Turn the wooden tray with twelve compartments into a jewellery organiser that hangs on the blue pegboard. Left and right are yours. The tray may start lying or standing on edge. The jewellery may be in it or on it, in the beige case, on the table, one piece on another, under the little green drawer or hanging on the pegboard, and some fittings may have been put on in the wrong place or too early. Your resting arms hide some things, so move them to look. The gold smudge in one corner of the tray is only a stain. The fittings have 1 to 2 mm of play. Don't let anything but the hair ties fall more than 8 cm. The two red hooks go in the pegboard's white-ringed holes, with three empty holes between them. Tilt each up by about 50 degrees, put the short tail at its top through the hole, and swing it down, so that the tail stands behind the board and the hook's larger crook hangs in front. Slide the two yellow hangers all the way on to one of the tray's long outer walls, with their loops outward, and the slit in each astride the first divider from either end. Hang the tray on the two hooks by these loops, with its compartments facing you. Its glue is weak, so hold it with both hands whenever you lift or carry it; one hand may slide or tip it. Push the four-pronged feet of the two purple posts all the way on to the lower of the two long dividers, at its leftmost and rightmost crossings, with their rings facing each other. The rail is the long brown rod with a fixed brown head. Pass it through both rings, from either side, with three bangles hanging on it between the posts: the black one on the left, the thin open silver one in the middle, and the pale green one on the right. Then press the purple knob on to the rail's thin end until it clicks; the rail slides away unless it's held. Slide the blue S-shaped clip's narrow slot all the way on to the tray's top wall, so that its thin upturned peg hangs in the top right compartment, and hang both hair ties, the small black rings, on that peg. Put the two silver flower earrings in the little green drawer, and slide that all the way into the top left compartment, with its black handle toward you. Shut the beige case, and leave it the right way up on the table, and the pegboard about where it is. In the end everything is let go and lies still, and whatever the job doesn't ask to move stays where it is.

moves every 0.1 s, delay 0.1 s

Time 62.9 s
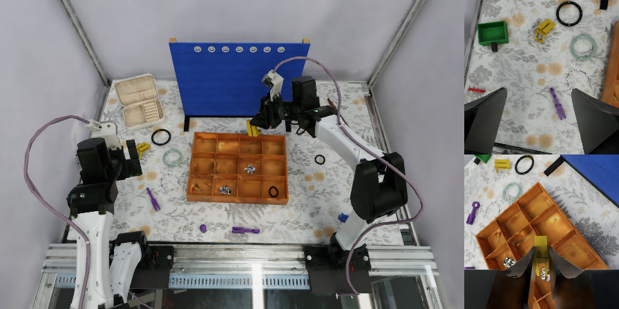C560 R516693395415540536550535579014 L423690353486558580599502516080

R458470525522484515490
R464469521520487514490
R462474520521485514490
R461478518523484515490
R457485519526482516490
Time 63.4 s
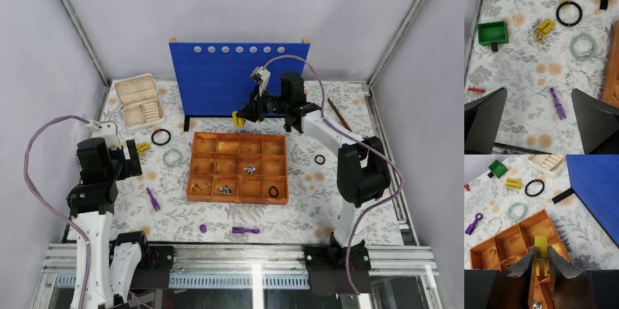C560 R505694402407525528534528590014 L423690353486558580599502516080

R455495517526481516490
R466491510522485513490
R472493506521486512490
R477495503521488511490
R477499503522488511490
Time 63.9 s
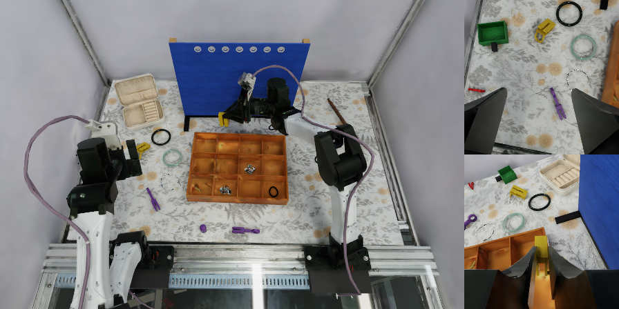C560 R494703407402511515517517597014 L423690353486558580599502516080

R482499501517491509490
R486501500514493507490
R490496500513495506490
R492496500512496506490
R493501499509497505490
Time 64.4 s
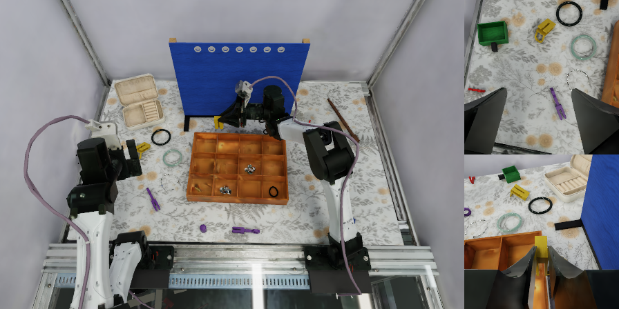C560 R491710407401505509509508599014 L423690353486558580599502516080

R493504499508498504490
R494503498506498503490
R495502497505498502490
R495503497504498502490
R495504497504498502490
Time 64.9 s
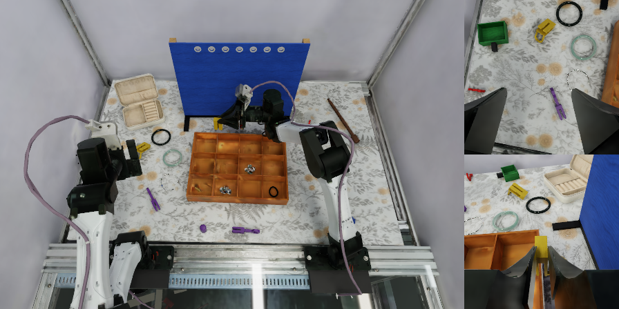C560 R491713407400503508508505600014 L423690353486558580599502516080

R495506497504499502490
R495505497504499502490
R495501497504499502490
R495497498504499502490
R495495498504499502490
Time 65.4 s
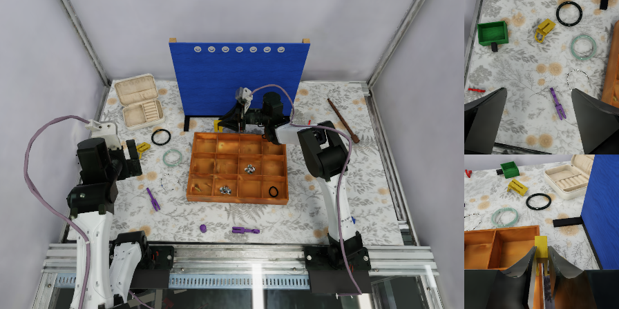C560 R491716407400503508508505600014 L423690353486558580599502516080

R495495498504499502490
R495495498504499502490
R495496498504499502490
R495496498503499502490
R495496497503499502490
R495497497503499501490
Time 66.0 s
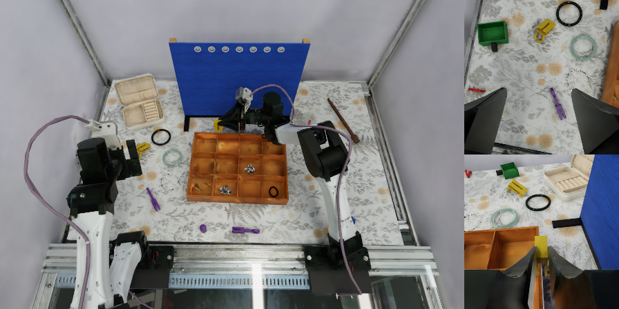C560 R491715407400503508508504600014 L423690353486558580599502516080

R495497497503499501490
R495497498503499501490
R495497498503499501490
R495497498503499501490
R495497498503499501490
R495497497503499501490
R495497498503499501490
R497497499
R498497500
R499497501
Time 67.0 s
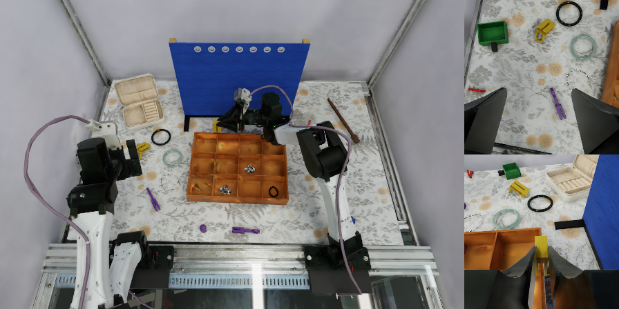C560 R490715406400502507507504600014 L423690353486558580599502516080

R499497501
R499497501
R499497501
R499497501
R499497501
R499498501
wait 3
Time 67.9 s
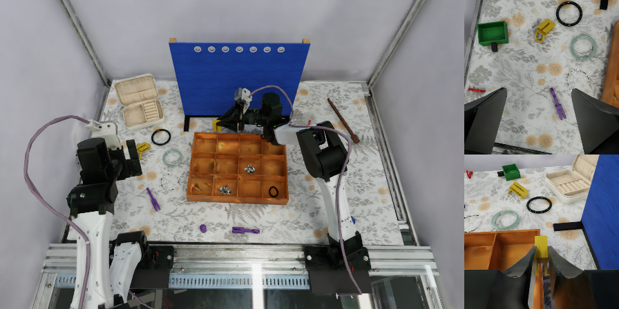C560 R490715406400502507507502600014 L423690353486558580599502516080

R500502499501499500490
R500504498502498500490
R500507497502498500490
R500507496502498500490
R500504497
R500502497
R500502497
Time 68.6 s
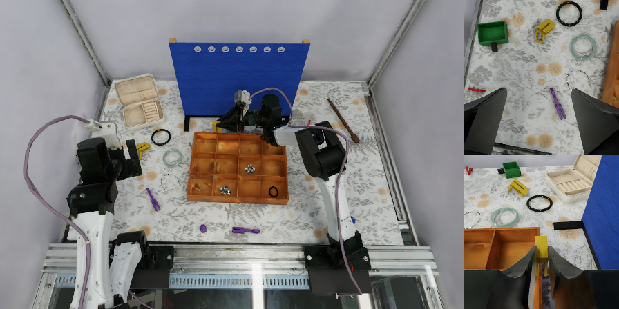C560 R489716406400501506506500600014 L423690353486558580599502516080

R500502497
R501503497
R501503498
R501503498
R501503498
R501503498
R501503498
R501503498
R501502498
hold
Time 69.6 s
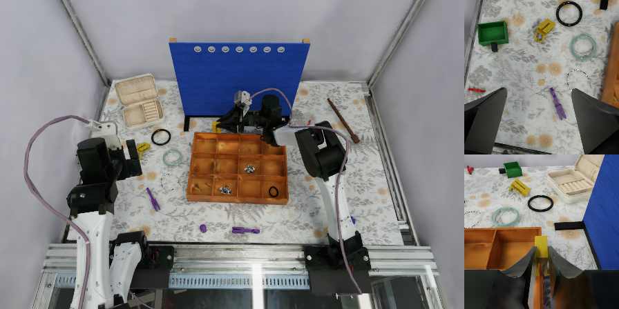C560 R489717405400501505505500600014 L423690353486558580599502516080

hold
hold
hold
R500500500
R500501500500499500490
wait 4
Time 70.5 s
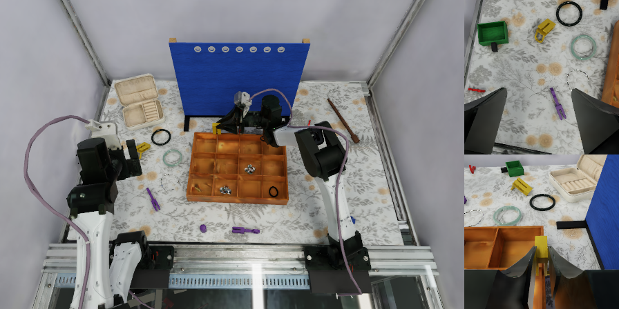C560 R489717405400501504504500600014 L423690353486558580599502516080

hold
R500499502
R500498502
R500498502
R500497502
R500498502
R500497502
R500497502
R500497502
R500497502
R500497502
R500497502
R500498502
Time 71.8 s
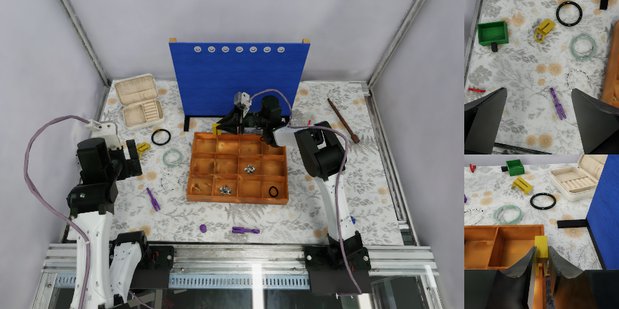C560 R489718405400502504504500600014 L423690353486558580599502516080

R500498501
hold
hold
hold
R501501501
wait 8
R500500501
R501501501
hold
hold
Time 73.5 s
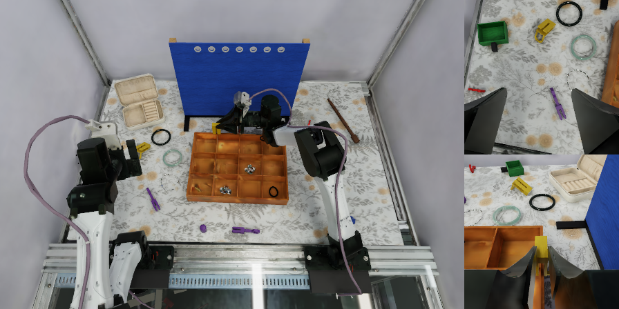C560 R489718405400501504504500600014 L423690353486558580599502516080

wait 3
R500503500
R500506500
R500508500
R501509500
R501509500
R501508500
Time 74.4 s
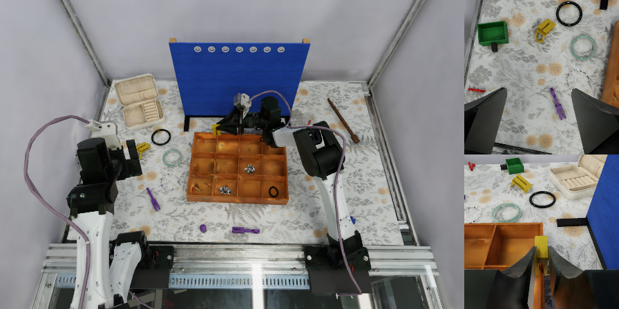C560 R489720405400502503503500600014 L423690353486558580599502516080

R501508500
R501509500501501500490
R501508500
R501509500
R501511500
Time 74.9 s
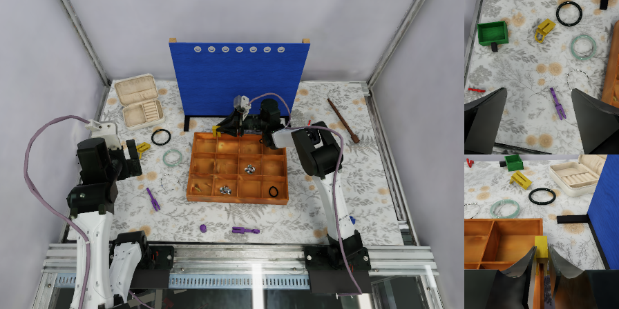C560 R489723405400501503503499600014 L423690353486558580599502516080

R501512500
R501512500
R501511500
R501509500
R501509500
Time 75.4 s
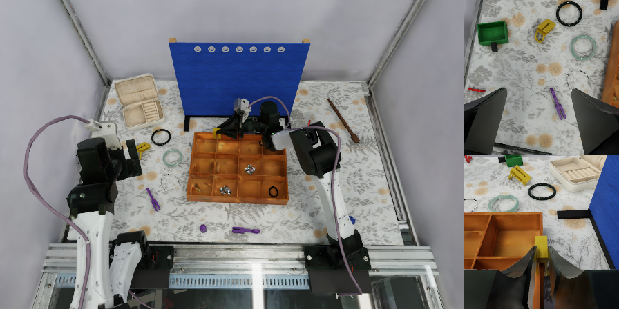C560 R489727405400502503503499600014 L423690353486558580599502516080

R501510500
R501509500
R501509501
R501509501
R501511501
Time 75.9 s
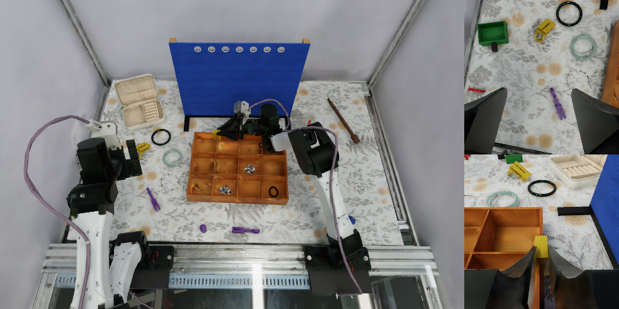C560 R489729405400501503503498600014 L423690353486558580599502516080

R501513501
R501516501
R501518500497501499490
R501518501497502498490
R502518501496503498490
